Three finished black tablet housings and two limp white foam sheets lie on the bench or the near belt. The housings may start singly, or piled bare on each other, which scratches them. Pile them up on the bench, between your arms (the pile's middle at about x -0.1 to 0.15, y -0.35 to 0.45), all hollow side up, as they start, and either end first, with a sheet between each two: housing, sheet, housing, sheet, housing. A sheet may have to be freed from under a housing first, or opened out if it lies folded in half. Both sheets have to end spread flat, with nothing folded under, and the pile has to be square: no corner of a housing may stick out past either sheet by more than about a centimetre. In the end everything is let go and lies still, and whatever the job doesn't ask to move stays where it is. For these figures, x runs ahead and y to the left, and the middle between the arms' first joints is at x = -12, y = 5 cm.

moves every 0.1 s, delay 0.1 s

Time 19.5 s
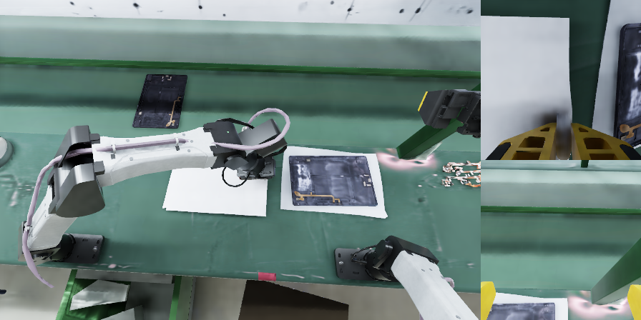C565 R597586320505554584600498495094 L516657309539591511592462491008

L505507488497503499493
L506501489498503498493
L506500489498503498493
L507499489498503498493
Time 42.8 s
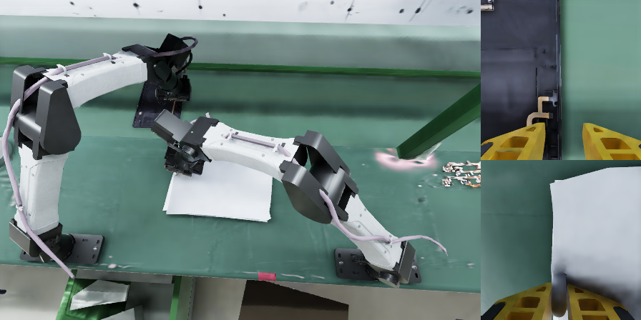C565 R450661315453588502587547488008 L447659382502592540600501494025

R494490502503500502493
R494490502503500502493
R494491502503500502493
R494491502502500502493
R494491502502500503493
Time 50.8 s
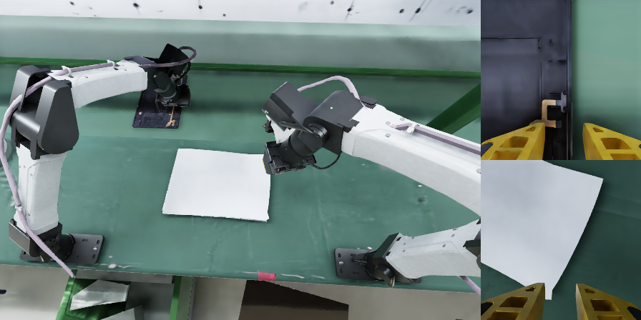C565 R522635306475597506593522528020 L446665382502591541600500495026

R582506490508481486500 L498504499
R582506490508481487500 L498504499
R582506489508480487500 L498504500
R555509490504483489500 L498504500
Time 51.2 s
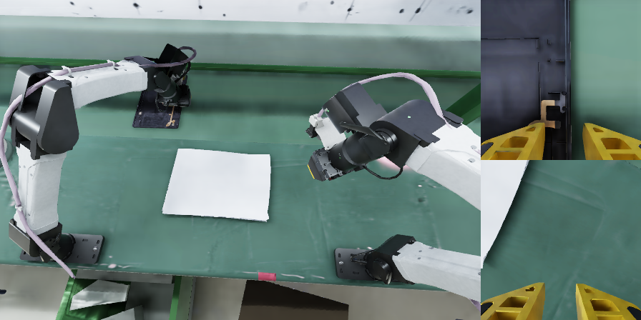C565 R552632304484597516590508543020 L446665382502591541600500494026

R527512492500486491500 L498504500
R509515494496491494500 L498504500
R506517493494495495500 L498504499
R505517493494498496500 L498504500
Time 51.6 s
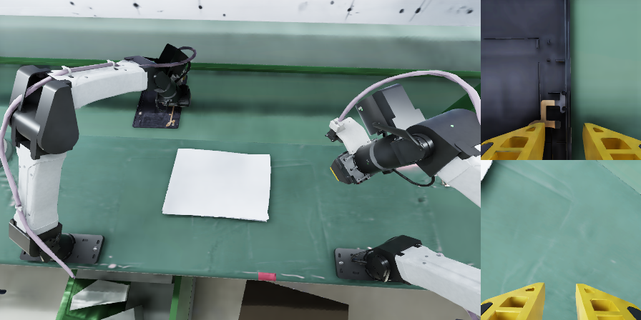C565 R557631304486597520585501552020 L446665382502591541600500494026

R506517493494499496500 L498504499
R505513495495500497500 L498504500
R503507497497500498500 L498504500
R502504499 L498504500
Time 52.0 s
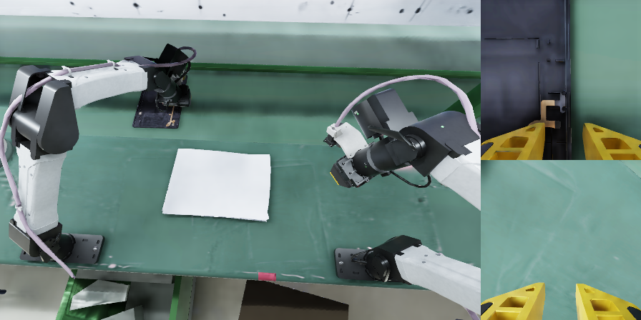C565 R558634302488598516584502553020 L446665382502591541600500494026

R501502499 L498504500
L498504499
L498504500
L498504500
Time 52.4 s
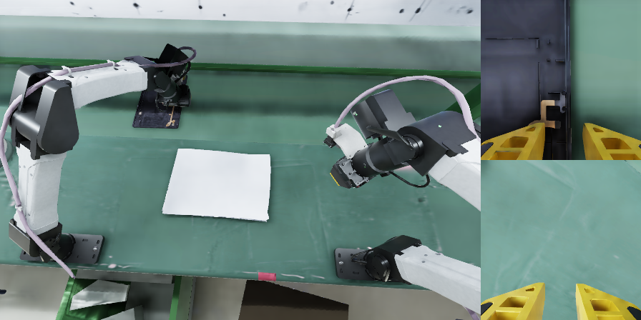C565 R558635302489598515584501554020 L446665382502591541600500494026

L498504500500500500475
L498504499500500500475
L500505497499500500492
L497504496
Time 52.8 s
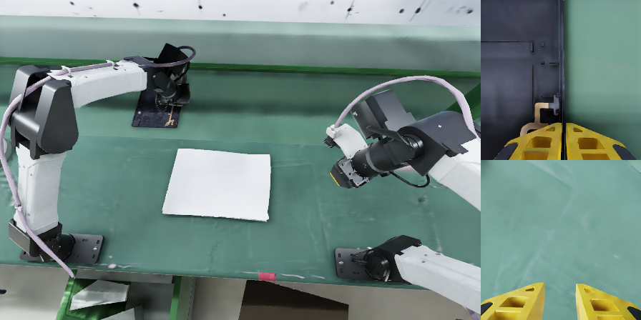C565 R558635302489598515584501554020 L446665383504591542600498494002

L497504496
L497505496
L497504496
L497504496
L497504496
L497504496
L497488496
L497471496
L498454498
L502439503
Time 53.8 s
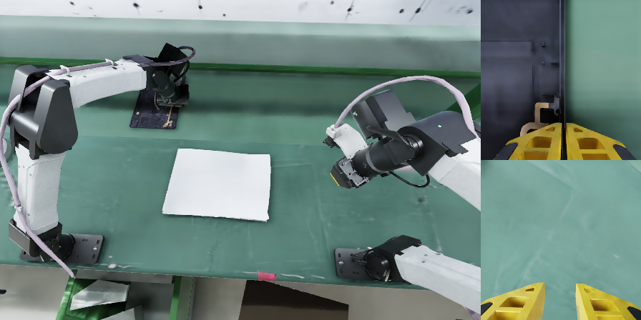C565 R558635302489598515584501554020 L444664380500593536600502494002

L512435492506509497499
L522433480509517494499
L529443458509528495499
L537458441507535495499
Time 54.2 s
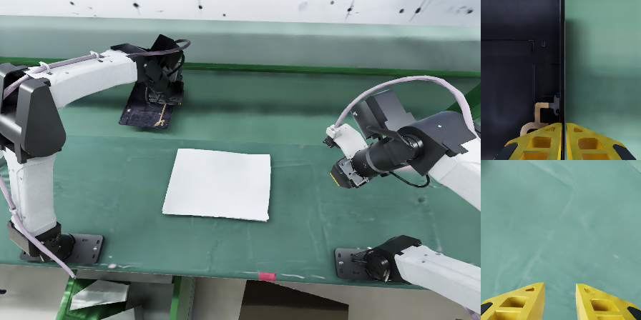C565 R558635302489598515584501553020 L443655374503594535599502486002

L542473430505540497499
L541481427503541498499
L538481429504541497499
L538478430505541496499
